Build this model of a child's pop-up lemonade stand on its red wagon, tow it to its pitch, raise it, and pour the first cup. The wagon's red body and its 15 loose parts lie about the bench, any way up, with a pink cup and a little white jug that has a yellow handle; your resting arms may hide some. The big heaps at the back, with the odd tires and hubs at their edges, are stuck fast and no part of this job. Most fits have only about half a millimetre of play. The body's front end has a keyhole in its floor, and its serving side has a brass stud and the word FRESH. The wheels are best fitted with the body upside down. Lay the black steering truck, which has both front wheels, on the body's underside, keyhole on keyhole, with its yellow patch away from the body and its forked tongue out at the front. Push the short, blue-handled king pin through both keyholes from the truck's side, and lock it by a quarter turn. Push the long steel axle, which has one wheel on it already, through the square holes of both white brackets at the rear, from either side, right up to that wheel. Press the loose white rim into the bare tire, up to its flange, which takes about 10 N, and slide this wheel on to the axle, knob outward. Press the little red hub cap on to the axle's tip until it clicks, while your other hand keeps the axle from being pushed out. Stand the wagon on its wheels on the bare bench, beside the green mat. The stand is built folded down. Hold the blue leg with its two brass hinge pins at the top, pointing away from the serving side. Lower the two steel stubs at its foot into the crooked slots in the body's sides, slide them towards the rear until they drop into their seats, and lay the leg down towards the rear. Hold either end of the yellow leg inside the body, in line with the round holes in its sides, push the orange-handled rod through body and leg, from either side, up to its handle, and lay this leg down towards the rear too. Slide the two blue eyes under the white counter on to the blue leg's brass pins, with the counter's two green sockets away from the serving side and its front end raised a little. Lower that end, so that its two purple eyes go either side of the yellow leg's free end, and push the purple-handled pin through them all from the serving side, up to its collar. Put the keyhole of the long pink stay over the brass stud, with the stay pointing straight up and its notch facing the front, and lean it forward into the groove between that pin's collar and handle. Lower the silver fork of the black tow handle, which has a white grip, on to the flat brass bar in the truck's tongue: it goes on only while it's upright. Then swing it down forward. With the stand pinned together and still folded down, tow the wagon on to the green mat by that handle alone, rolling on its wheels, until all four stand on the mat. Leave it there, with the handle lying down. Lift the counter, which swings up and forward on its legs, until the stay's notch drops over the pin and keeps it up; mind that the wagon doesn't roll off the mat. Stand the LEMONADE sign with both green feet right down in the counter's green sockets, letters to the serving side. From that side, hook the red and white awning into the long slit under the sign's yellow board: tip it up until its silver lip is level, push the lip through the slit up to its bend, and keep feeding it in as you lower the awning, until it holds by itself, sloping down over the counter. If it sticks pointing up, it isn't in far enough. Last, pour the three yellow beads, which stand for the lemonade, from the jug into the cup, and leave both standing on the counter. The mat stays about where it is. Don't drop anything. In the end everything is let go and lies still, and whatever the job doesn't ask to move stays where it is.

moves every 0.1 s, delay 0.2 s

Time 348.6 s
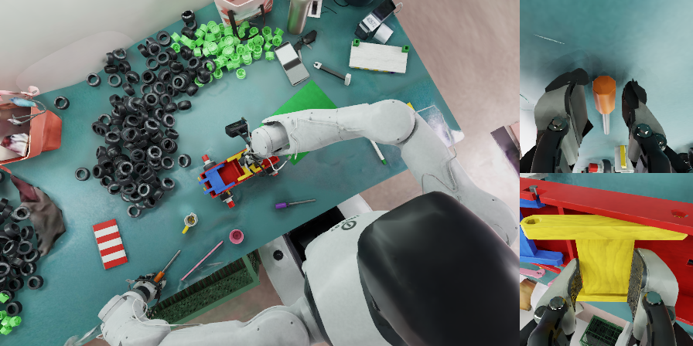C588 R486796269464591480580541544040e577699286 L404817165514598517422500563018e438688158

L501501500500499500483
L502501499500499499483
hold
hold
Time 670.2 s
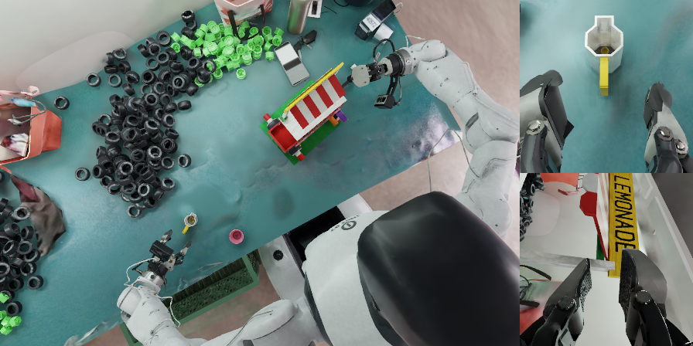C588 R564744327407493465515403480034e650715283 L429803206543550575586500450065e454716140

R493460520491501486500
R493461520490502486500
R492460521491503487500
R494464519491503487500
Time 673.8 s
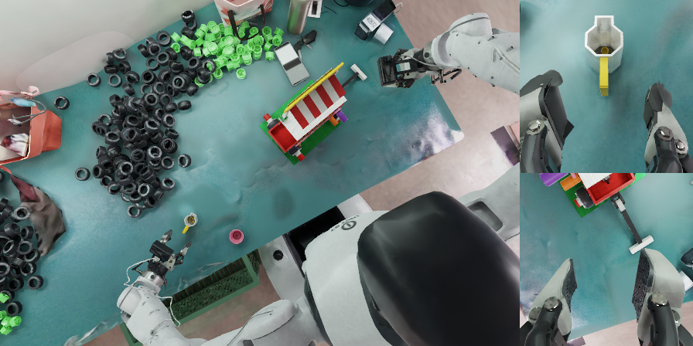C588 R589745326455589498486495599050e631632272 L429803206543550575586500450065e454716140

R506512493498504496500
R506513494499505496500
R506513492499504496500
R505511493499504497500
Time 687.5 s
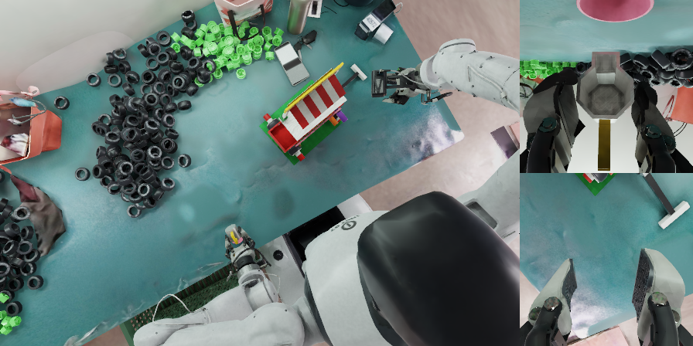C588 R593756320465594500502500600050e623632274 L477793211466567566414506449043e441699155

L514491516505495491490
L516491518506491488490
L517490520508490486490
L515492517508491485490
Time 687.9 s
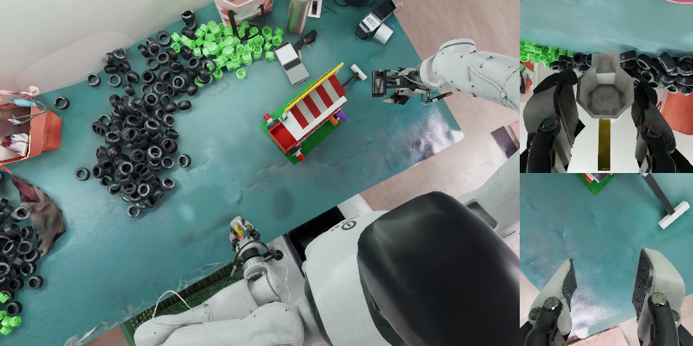C588 R593756320465594500502500600050e623632274 L482790218468566568421521443043e441700157

L513493514507491485490
L512493514507491485490
L512493514507491485490e503507495
L512493514506491485490e504508494
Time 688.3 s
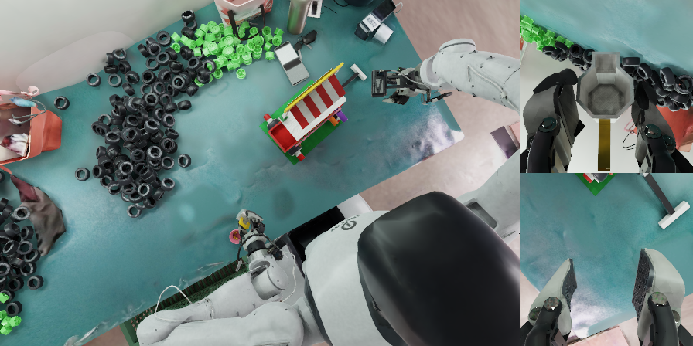C588 R593756320465594500502500600050e623632274 L488786226473565571439546435043e442703158

L512493513506490485490
L512493513506491485490
L513493514506491485490
L512492514506491485490
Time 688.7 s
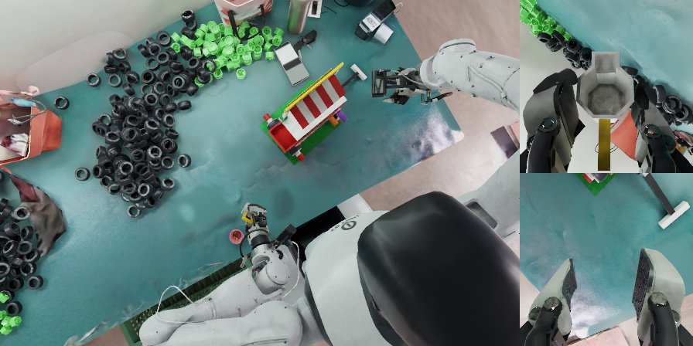C588 R593756320465594500502500600050e623632274 L493783232477564574461563433043e443706158

L513492515506491484490
L513493514505492484490
L513492514505492485490e504509497
L512492514505491485490e505510496
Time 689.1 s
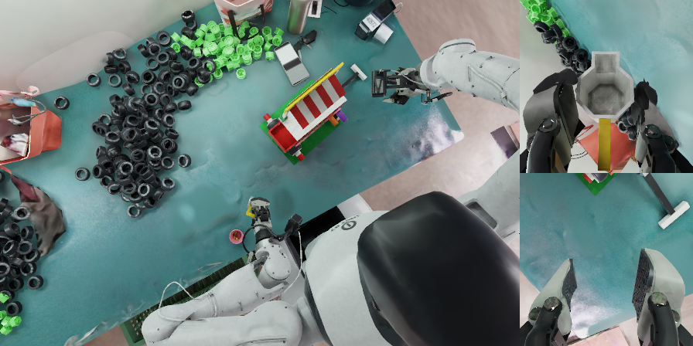C588 R593756320465594500502500600050e623632274 L497781237481563576486574435043e444709159

L513493514505491483490
L513493514505492483490
L512492514505492484490
L512492514505492485490
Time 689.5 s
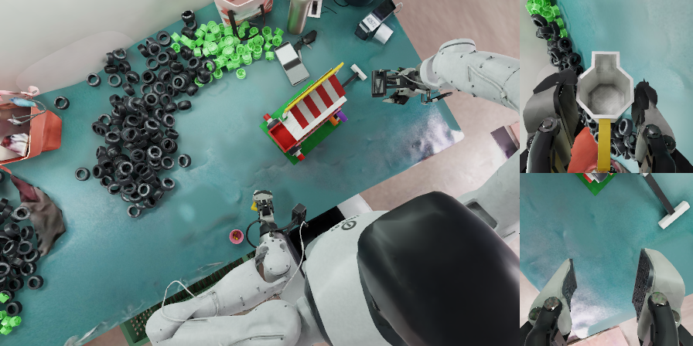C588 R593756320465594500502500600050e623632274 L502778243486561578513579440043e445712159

L512492515504492484490
L512493514504492484490
L511492515504492484490
L512494514503492484490
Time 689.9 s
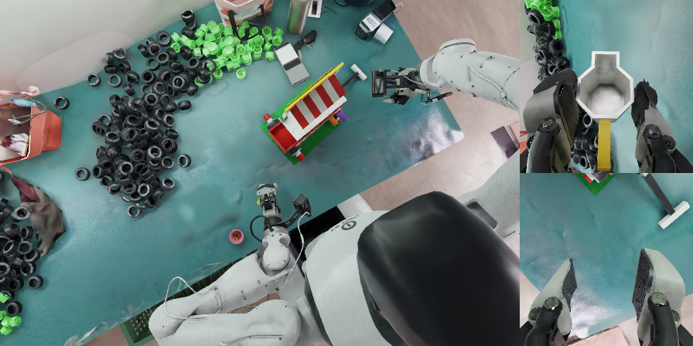C588 R593756320465594500502500600050e623632274 L507775249490559580538576448043e447715161

L511492515504492484490e507512501
L512493514504492483490e507512500
L511494514503492484490
L511493515503492484490
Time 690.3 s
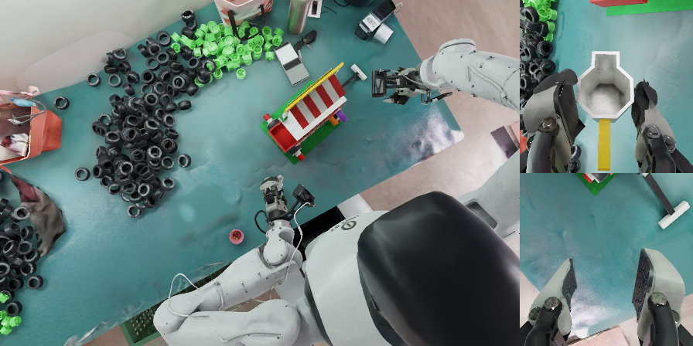C588 R593756320465594500502500600050e623632274 L511772254494558581562566457043e449719163

L511492515503492483490
L511492514503492483490
L511492514503493484490
L511493514502493484490
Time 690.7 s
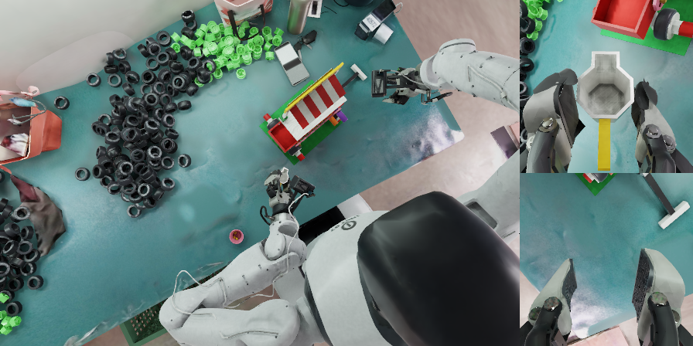C588 R593756320465594500502500600050e623632274 L515770259498556583579552467043e451722164

L511493515502492483490
L511492515502492483490e514516496
L513491518502493483490e518520498
L516490521501493483490
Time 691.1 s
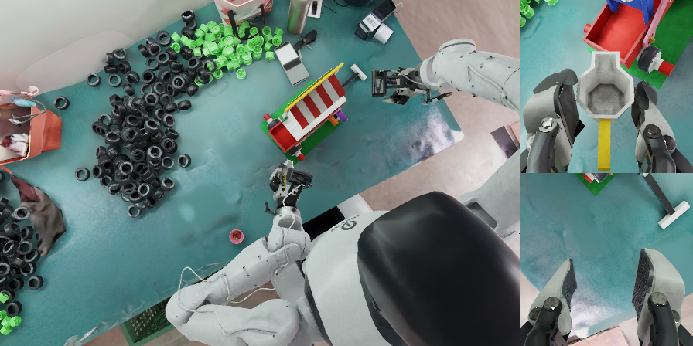C588 R593756320465594500502500600050e623632274 L520767265503554584592531477043e454727166

L516489522501493485490
L515490520502495488490
L512492516501496491490e522518501
L508494512500497493490e521516497
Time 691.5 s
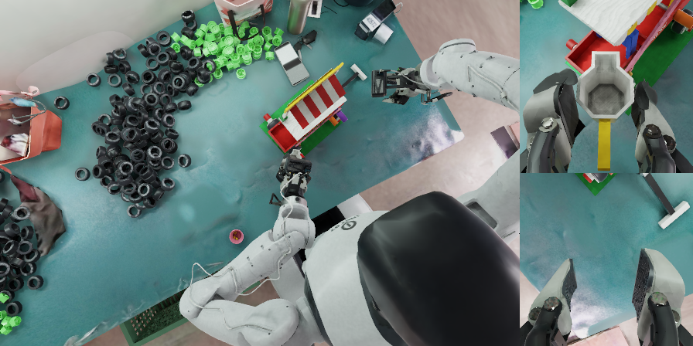C588 R593756320465594500502500600050e623632274 L527763274507552585599507487043e463735167

L505497510500498495490
L502499510
L502498510
L502497509e510506501
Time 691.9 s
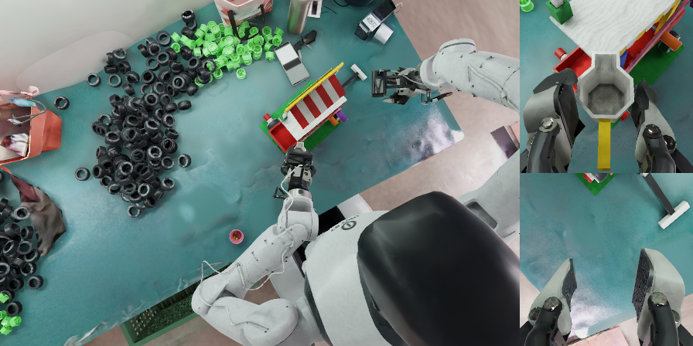C588 R593756320465594500502500600050e623632274 L530762278508552585600500490043e469740168

L502498508501500499490e511507499
L502500507
L501499507
L501498506
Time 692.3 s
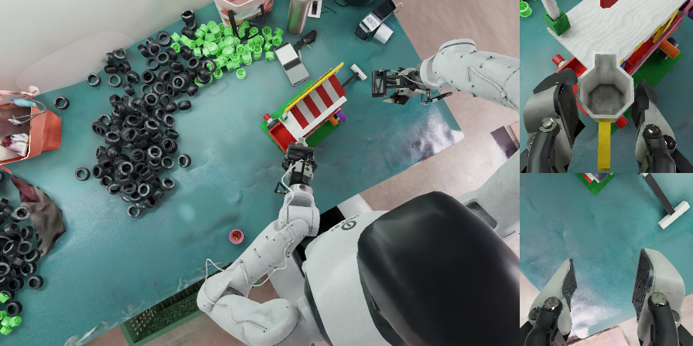C588 R593756320465594500502500600050e623632274 L530762281508551586600499491043e472742170

L500498503
Le504502498
Le503502498
hold
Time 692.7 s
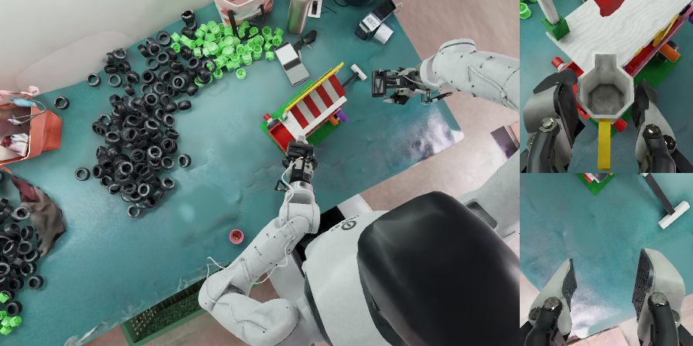C588 R593756320465594500502500600050e623632274 L530762283508551586600500490043e472743171

hold
hold
L502499514
L503499524
L501499525
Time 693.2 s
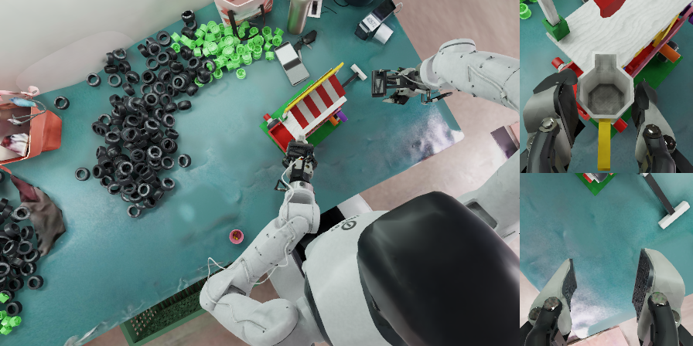C588 R593756320465594500502500600050e623632274 L531762284509551586600499490043e474743172

L500500520
L500500517501500500490
L500499511
L500501508
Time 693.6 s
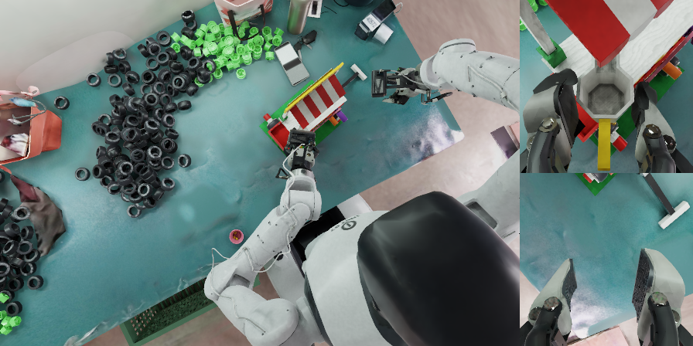C588 R593756320465594500502500600050e623632274 L532762293509550586600499490043e476744178

L501502508
L500502508
L500501508
L500501508
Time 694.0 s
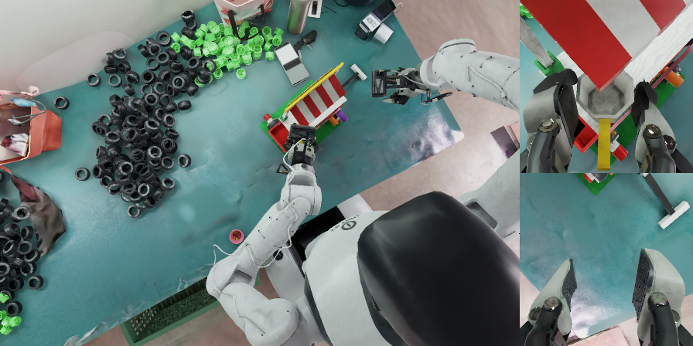C588 R593756320465594500502500600050e623632274 L532762296509550586600499490043e478744180

L500501508
L500501506
L500500503
hold
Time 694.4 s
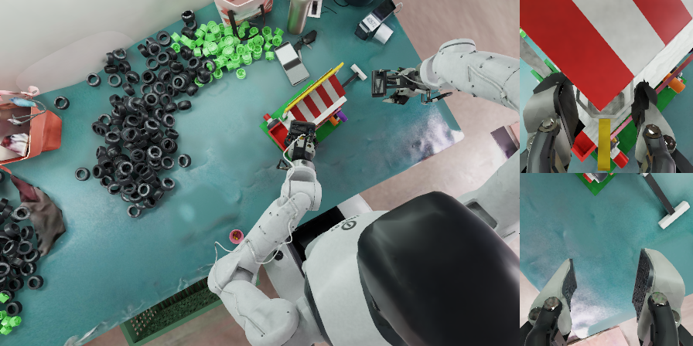C588 R593756320465594500502500600050e623632274 L532763299509550586600499490043e479745182

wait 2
L500502501
L499504501
L500505500
L500506500
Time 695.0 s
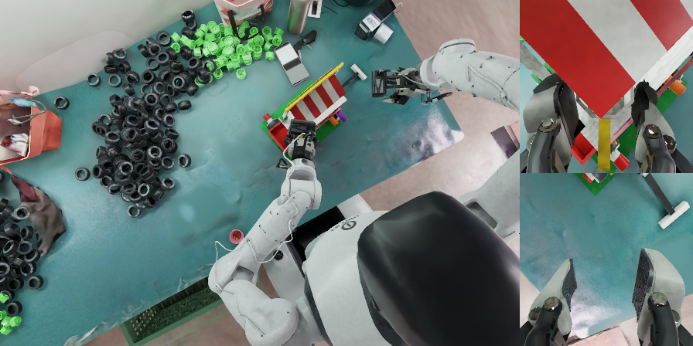C588 R593756320465594500502500600050e623632274 L532763299509550586600499490043e479745182

L500506499
L501506499
L501504499
L501503499
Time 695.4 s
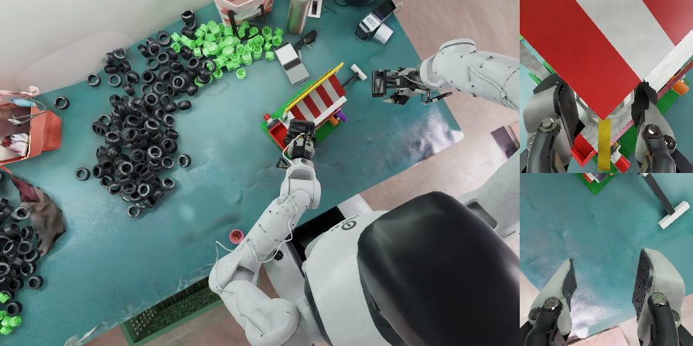C588 R593756320465594500502500600050e623632274 L532765300509550586600499490043e479745182

L501502499
L501502498
L501502498
L501502499
L500500500
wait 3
L500500500500500500514
L500500500500500500514
L500500500500500500512
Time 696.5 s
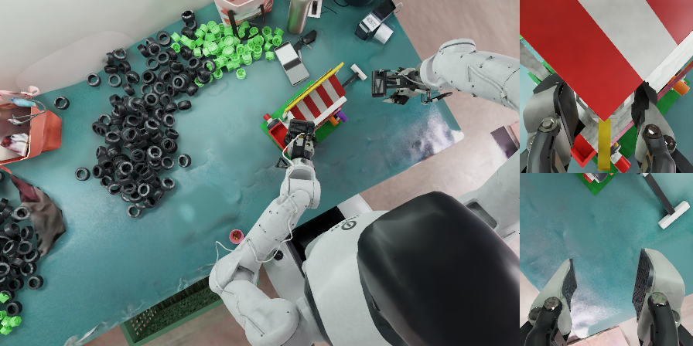C588 R593756320465594500502500600050e623632274 L532765300509550586600499490044e479745182

hold
hold
hold
hold
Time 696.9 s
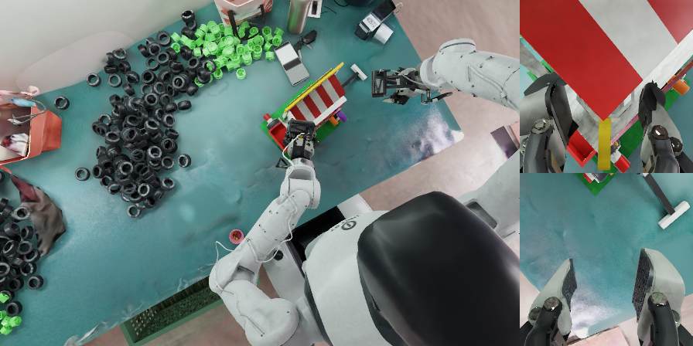C588 R593756320465594500502500600050e623632274 L532765300509550586600499490056e478745180

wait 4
L499498485
L497497470
L498498471
L494498472499500499500
L488496469498499498500
L485496468497498498500
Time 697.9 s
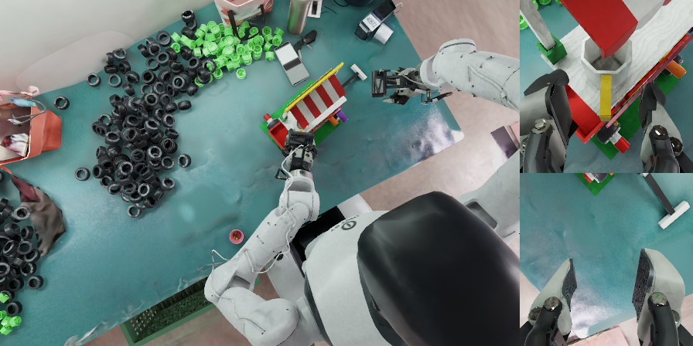C588 R593756320465594500502500600050e623632274 L530764289509550586600499490056e475743173

L478496475495497497500
L471497481493497495500
L466495485494496495500
L478495491497497498500
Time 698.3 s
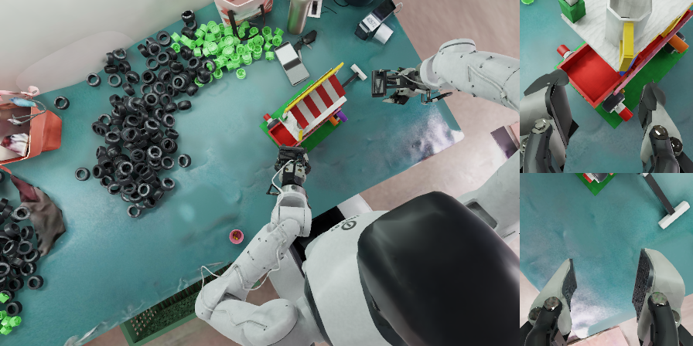C588 R593756320465594500502500600050e623632274 L522763278509556582600493494056e469740164

L478496491497498498500
L472497486495498496500
L464496485494496497500e489485478
L478496492497498499500e496493486
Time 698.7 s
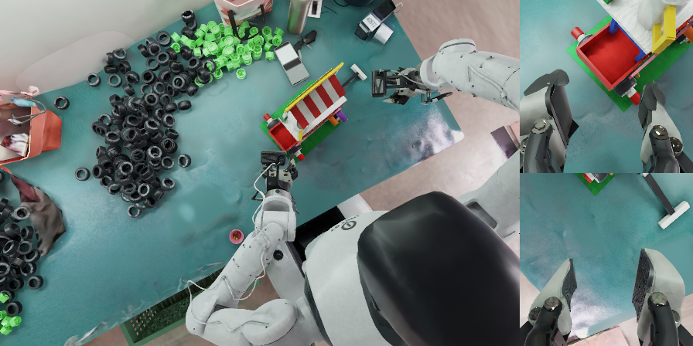C588 R593756320465594500502500600050e623632274 L511762273510561579599488498056e464735157

L479496492498498499500
L473497486496498497500
L465496485496497498500
L477497491498498500500
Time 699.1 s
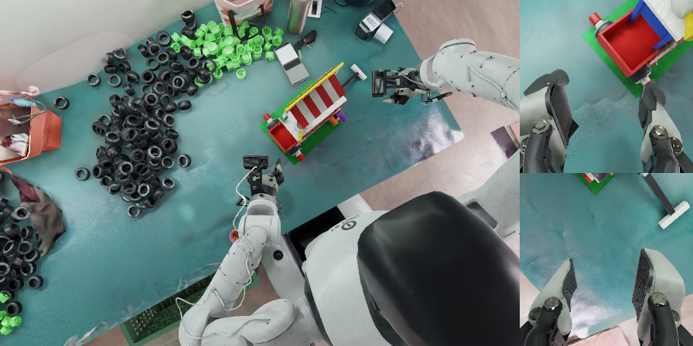C588 R593756320465594500502500600050e623632274 L502761268510565575599484501056e460730151

L478497491498499500500
L473497487497499499500
L463496485497498500500
L478497490
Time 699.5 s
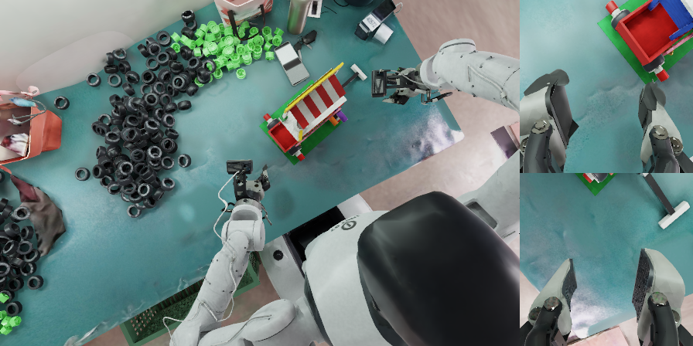C588 R593756320465594500502500600050e623632274 L491760263510568572598482504056e456722144

L477498491498499502500
L472498487
L463497485497500502500
L476500489497499502500
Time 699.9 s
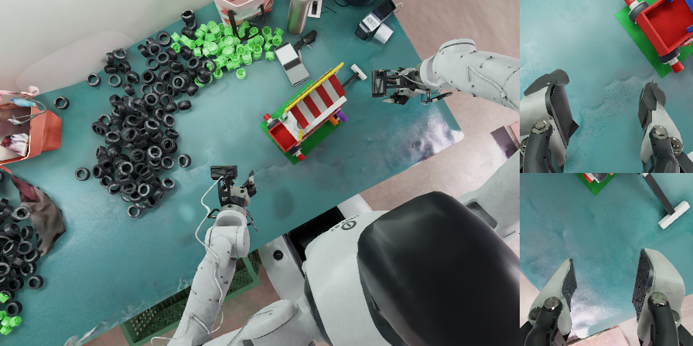C588 R593756320465594500502500600050e623632274 L481758259510570571598482504056e453712138

L476499490498500503500
L473498486498501503500
L464498484498500504500
L478500489
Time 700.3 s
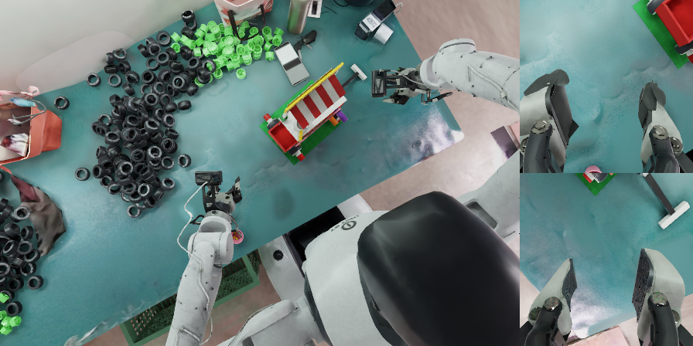C588 R593756320465594500502500600050e623632274 L470757254508572569599485504056e451702133

L477500489498501503500
L472498486498502504500
L466498486498501505500
L477499490499500503500
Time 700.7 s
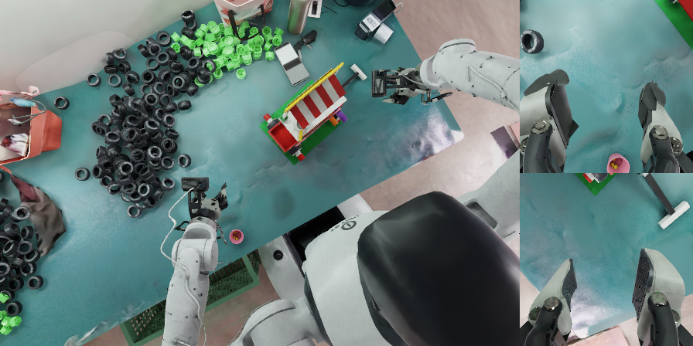C588 R593756320465594500502500600050e623632274 L460757249506574567600490501056e452698129

L481499492499500503500
L483499492499501503500
L483498493499501503500
L486499494
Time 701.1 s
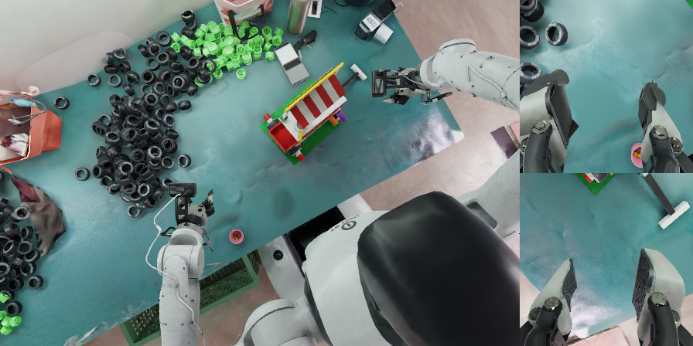C588 R593756320465594500502500600050e623632274 L452756245504575565600495499056e456699125

L488499495499500502500
L490500495
L492500496500501501500
L492500496499501501500
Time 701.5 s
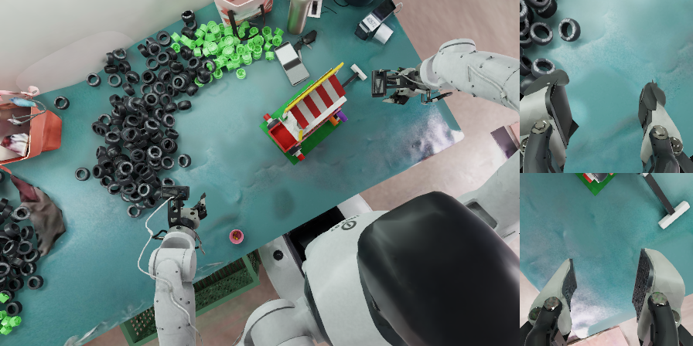C588 R593756320465594500502500600050e623632274 L447756243503576565600498498056e457700124

L492499497
L492499497500500502500
L495500498
L498500499
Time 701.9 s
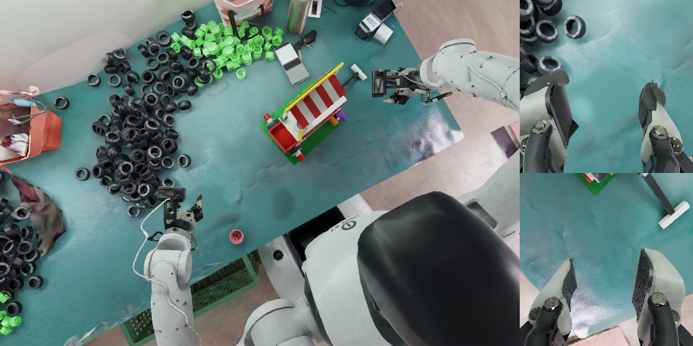C588 R593756320465594500502500600050e623632274 L444755242502577564600500497056e457700124

hold
hold
hold
R489495490499499501525
R479491480498497502525
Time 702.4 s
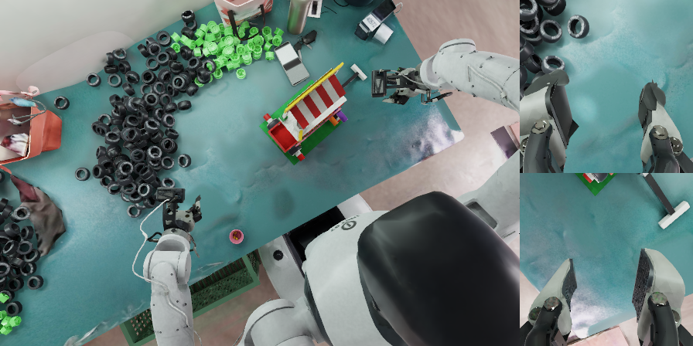C588 R593756320465594500502500600050e623631273 L444755242502577564600500497056e458700123

R474488476498495502515
R484492485499496501500
R484492485499496501500
R479490479499496501500
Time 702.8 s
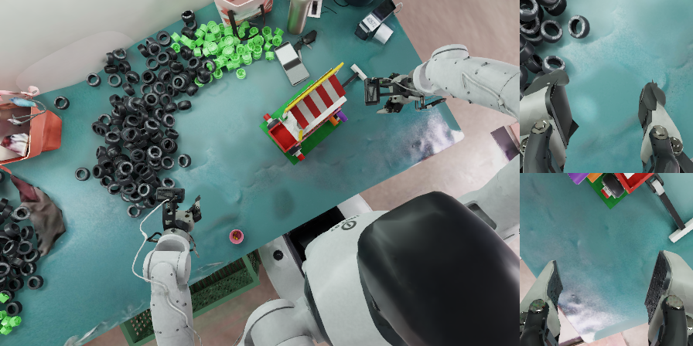C588 R586753313463593497497503600074e621629270 L444755242502577564600500497056e458700123

R474488475499495502500
R483492484499497501500
R483496484499497502500
R478498479498495502500
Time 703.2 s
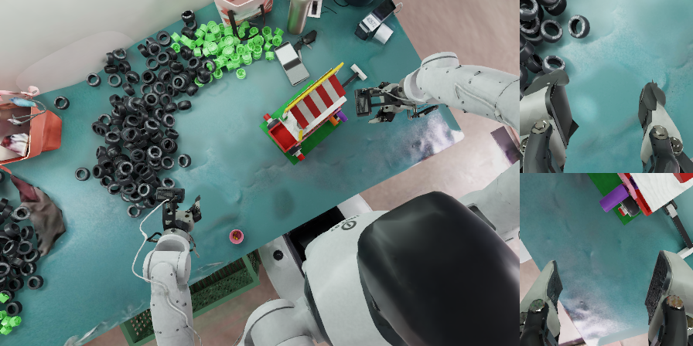C588 R577749304462592493492505600075e618626266 L444755242502577564600500497056e458700123

R473498474498494502500
R483498483499496502500
R484499483498496502500e499500500
R477499479498495502500
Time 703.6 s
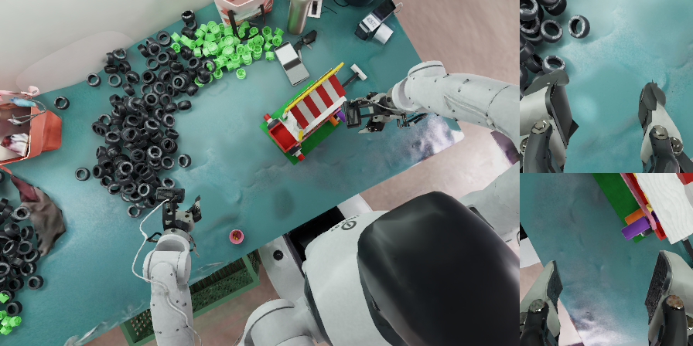C588 R569749296460591488485507599075e615625265 L444755242502577564600500497056e458700123

R473500474498494503500
R484501482499496501500
R484501482498496502500
R478500477498495502500
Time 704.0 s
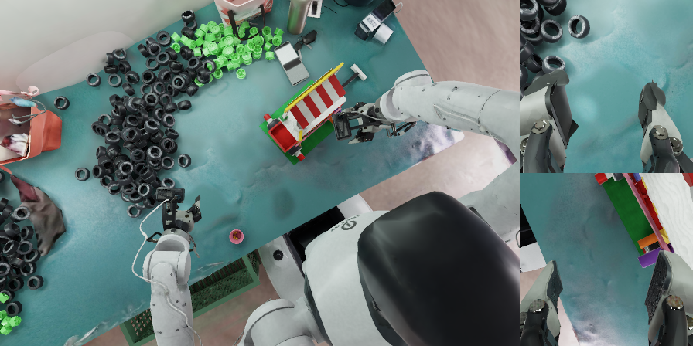C588 R561748288458589483479508597075e613624264 L444755242502577564600500497056e458700123

R473500473497494503500
R483501482498496502500e496502503
R484501482499496502500
R478500477498495502500
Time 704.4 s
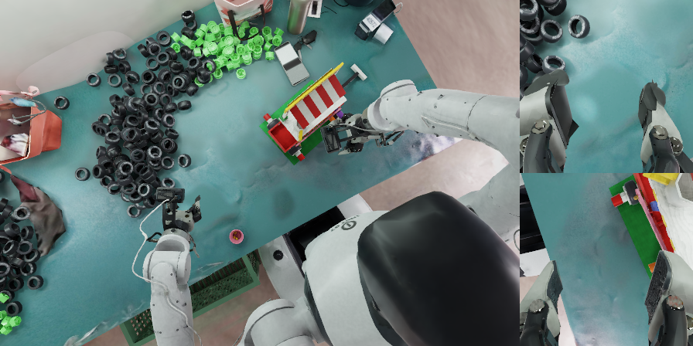C588 R552748280457587478472510596075e609625264 L444755242502577564600500497056e458700123

R474500473497494503500
R483501483499496502500
R483501483499496502500
R478500477498495503500
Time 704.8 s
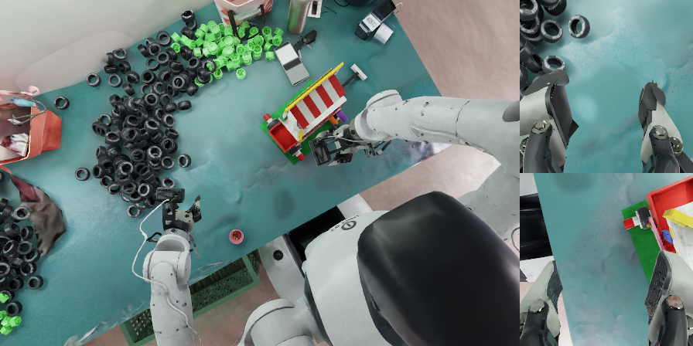C588 R544748272455585474466511593075e606626265 L444755242502577564600500497056e458700123

R474500473497494503500e491506506
R483500483498496502500e495505506
R483500482499497503500
R477500478499496503500
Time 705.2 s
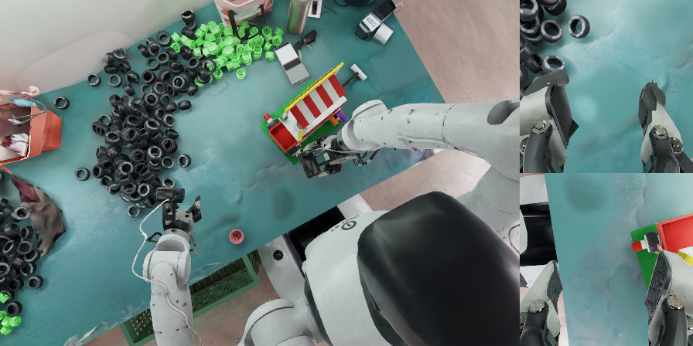C588 R536748263454583468459512590075e602627266 L444755242502577564600500497056e458700123

R474500472497494503500
R483500483498496502500
R483501483499496502500
R477500477498496503500e490509507
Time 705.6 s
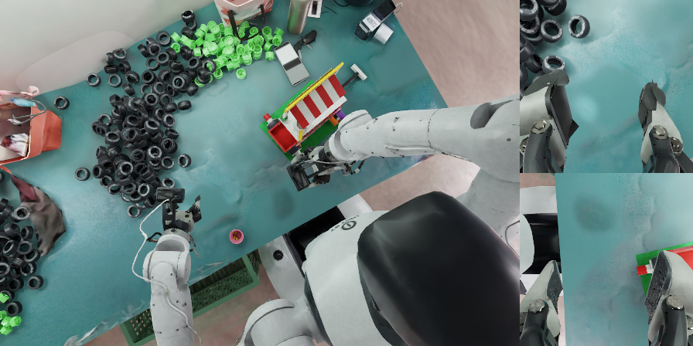C588 R527748255453581464454512588075e597629267 L444755242502577564600500497056e458700123

R474500472497495504500e488511508
R484500482498497503500
R483500482499496503500
R477500478498495503500
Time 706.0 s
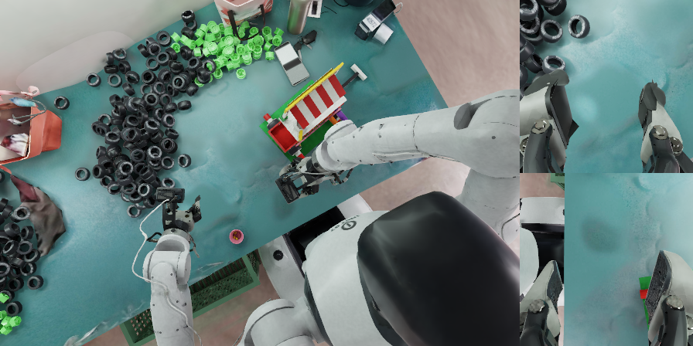C588 R520748247452578460449512585075e593632268 L444755242502577564600500497056e458700123

R473500473498495504500
R483500482499497503500
R484501482498496503500e491511506
R477503478498496504500e487516509
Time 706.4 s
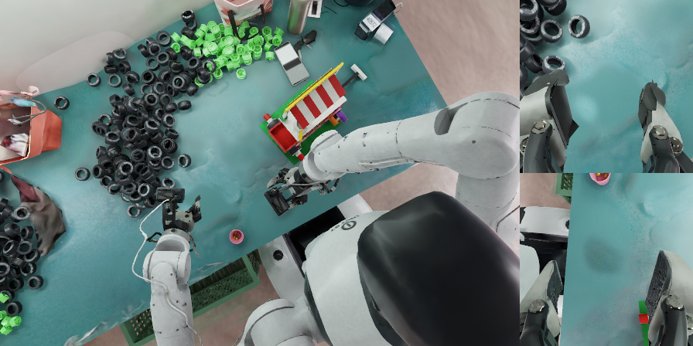C588 R511748238451575456443511581075e587635269 L444755242502577564600500497056e458700123

R474504472497495504500
R485502481498496502500
R490514488499497502500
R488526489499496503500
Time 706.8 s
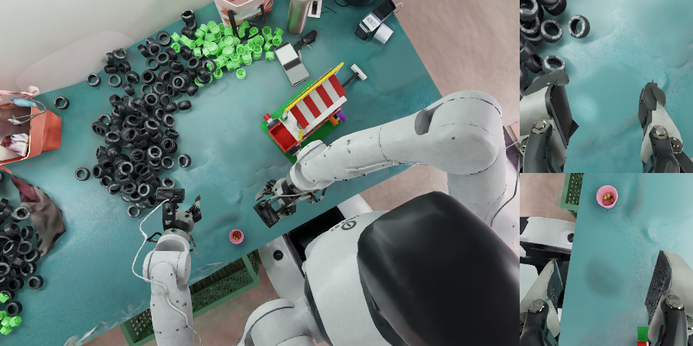C588 R502749230450571451438510578075e581642271 L444755242502577564600500497056e458700123

R489533486498496503500e482539519
R493520492498498502500e494529519
R494520490497498502500
R490527491498497503500
